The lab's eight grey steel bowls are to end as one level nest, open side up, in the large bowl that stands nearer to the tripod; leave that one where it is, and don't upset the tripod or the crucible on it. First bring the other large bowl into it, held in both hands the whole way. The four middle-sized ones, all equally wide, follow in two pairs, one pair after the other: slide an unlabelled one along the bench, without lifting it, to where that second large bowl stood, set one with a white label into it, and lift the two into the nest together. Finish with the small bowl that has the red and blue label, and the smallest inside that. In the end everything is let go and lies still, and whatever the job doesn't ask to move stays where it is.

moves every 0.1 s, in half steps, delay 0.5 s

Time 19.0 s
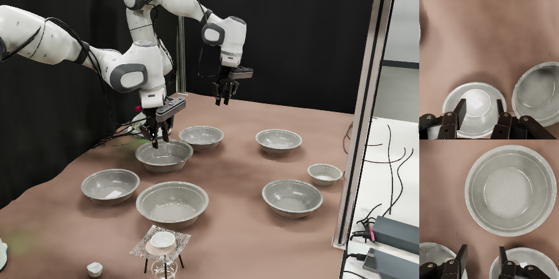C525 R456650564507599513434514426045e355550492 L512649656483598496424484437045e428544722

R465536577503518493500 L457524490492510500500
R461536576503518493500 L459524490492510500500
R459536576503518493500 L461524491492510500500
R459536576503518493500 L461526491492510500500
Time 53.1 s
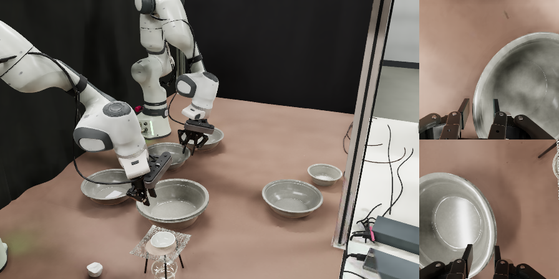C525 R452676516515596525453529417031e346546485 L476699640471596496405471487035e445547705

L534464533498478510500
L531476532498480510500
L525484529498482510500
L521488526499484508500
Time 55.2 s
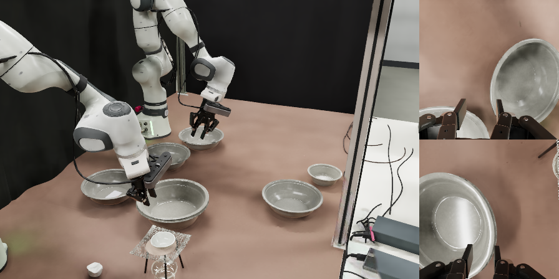C525 R452676516515596525453529417031e346546485 L486685651463591484416459465045e438545714

hold
hold
hold
hold
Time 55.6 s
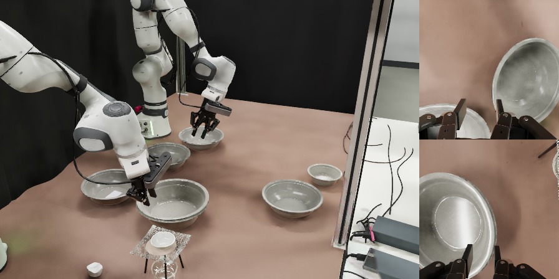C525 R452676516515596525453529417031e346546485 L487685651462591484416459464045e438545714

L518500514500508502500
L534502525499516504500
L556502539499526506500
L574504549499532508500
L586508551500536512500
L592514550500538512500
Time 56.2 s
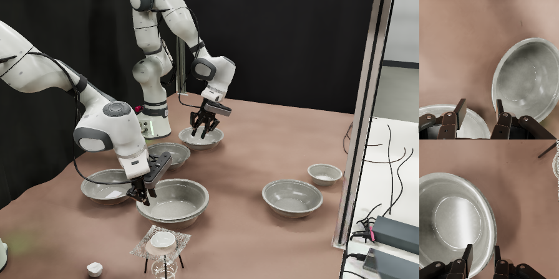C525 R452676516515596525453529417031e346546485 L486685651462591484416459465045e438545714

L594518550501540514500
L593520548501540514500
L593520548503540515500
L591520548504538513500
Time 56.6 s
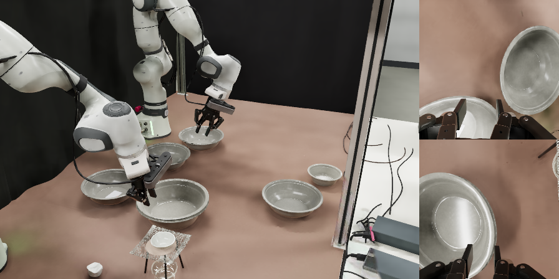C525 R452676516515596525453529417031e346546485 L492683658460591487413458475045e441545714

L571520534504530511500
L563520530504526509500
L558520529504524509500
L553520530505522507500
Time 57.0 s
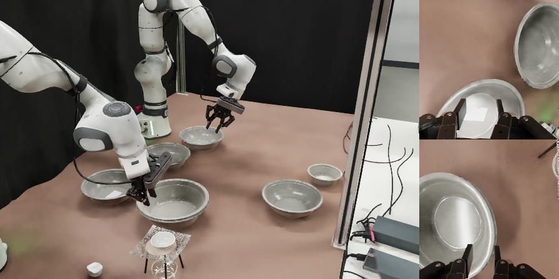C525 R452676516515596525453529417031e346546485 L503683666454588494412453492045e451547713

L552518528503520507500
L543518522503516507500
L537518519505514505500
L533518518505512505500
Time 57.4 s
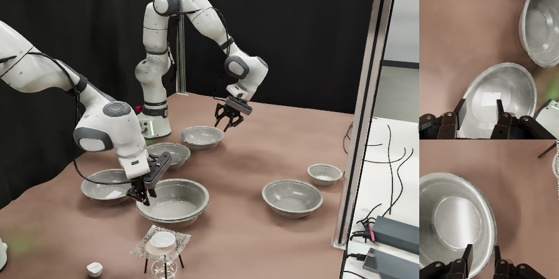C525 R452676516515596525453529417031e346546485 L512683671450586501414450504045e461550711

L533518518506512503500
L533518520506512503500
L533518520505512505500
L531518520505512505500
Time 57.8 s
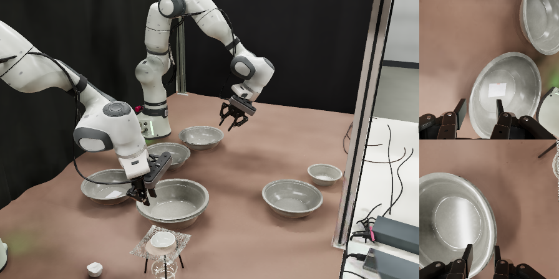C525 R452676516515596525453529417031e346546485 L517684674448585505416448511045e465552711

L528520515504510503500
L522520512504508503500
L519520510506506503500
L517518509506506501500
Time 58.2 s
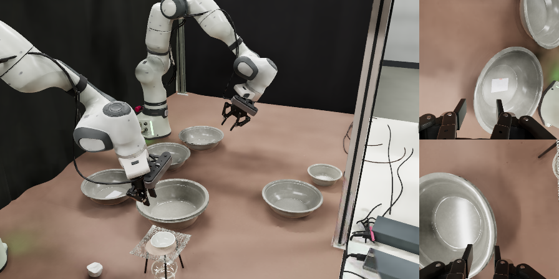C525 R452676516515596525453529417031e346546485 L519684676447585507417447514045e467553710

L517518509506504501500
L517518509506504501500
L513516507
L509512504
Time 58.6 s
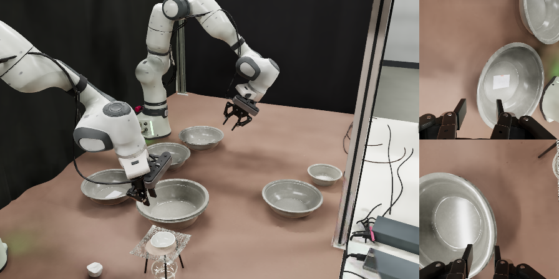C525 R452676516515596525453529417031e346546485 L521684677446584508418446517045e469554710

L504508499
L500502498
L498498498
L498494500
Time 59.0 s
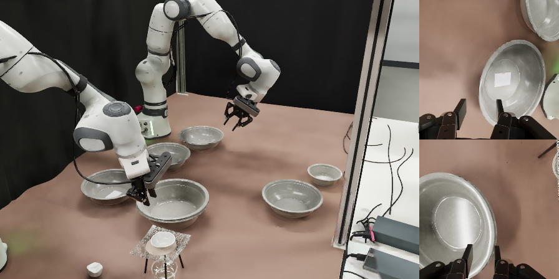C525 R452676516515596525453529417031e346546485 L522685678446584510418446517045e470554710

L498494502
L498496502
L498496502
L498496502
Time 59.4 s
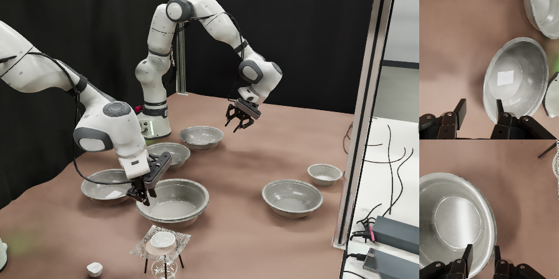C525 R452676516515596525453529417031e346546485 L523687678446583511419445517045e473556709

L498496502
L498496502
L496496501
L496498501
L496500501
L496502501
L496502501
L496502501
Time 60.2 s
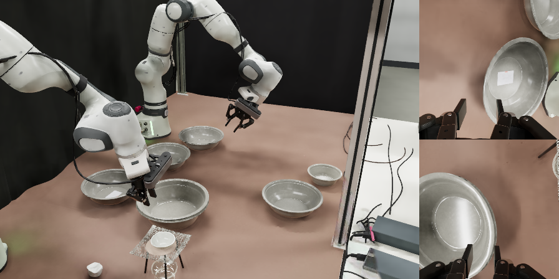C525 R452676516515596525453529417031e346546485 L524686678446583512418445517045e473556709

hold
L487518504
L477536506
L464558507
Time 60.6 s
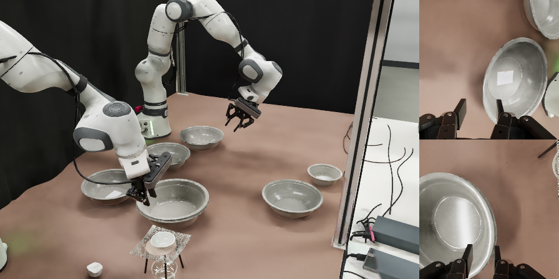C525 R452676516515596525453529417031e346546485 L523686678446583512418445517045e472556709

L456574508
L454578508
L457578504
L469564500
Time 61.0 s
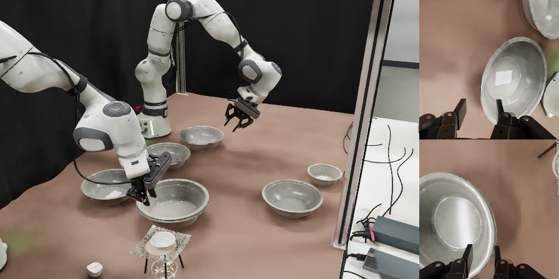C525 R452676516515596525453529417031e346546485 L522686679445583512419444517045e472556709

L480550496
L491538492
L496532489
L500526488
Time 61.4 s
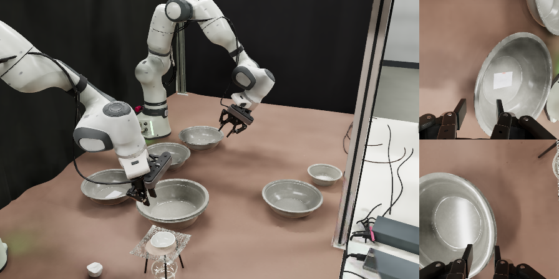C525 R452676516515596525453529417031e346546485 L514696681445583513419444516045e472556708

L505522487
L507518487
L507516485
L507516485496500499460
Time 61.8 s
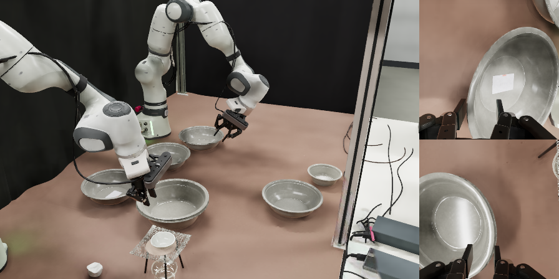C525 R452676516515596525453529417031e346546485 L510701683445583513419444516045e473556708

L507516487496500499460
L506514489496500499460
L506510491496500499468
L505504493496500499478
